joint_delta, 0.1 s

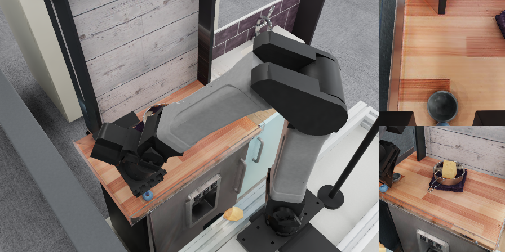R joints 43 93 46 -21 19 38, 243 184 16, 48 0 -88, 2 -100 1, 15. Camera -122 342 706, 50 -39 -77, -62 -78 0

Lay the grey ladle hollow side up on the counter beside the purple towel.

R500496507494500500493
